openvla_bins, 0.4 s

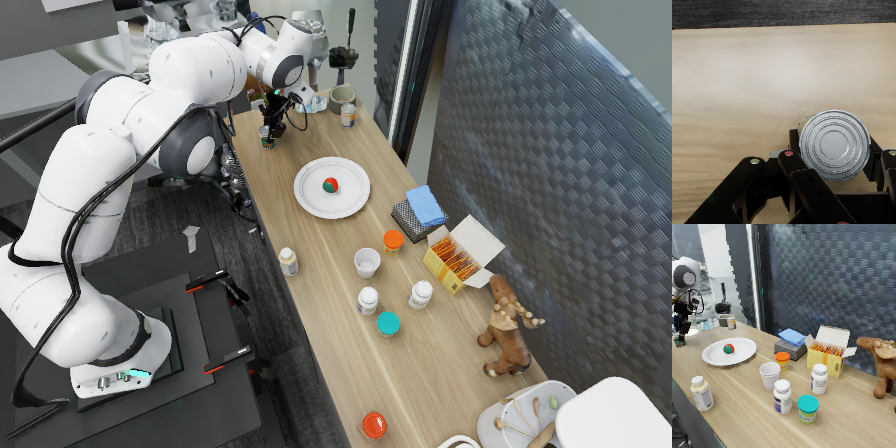R -209 -274 1141, -36 59 72, -37 -80 47, 45. Camera 873, 0 -52 -85

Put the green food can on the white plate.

128 127 121 127 127 129 11
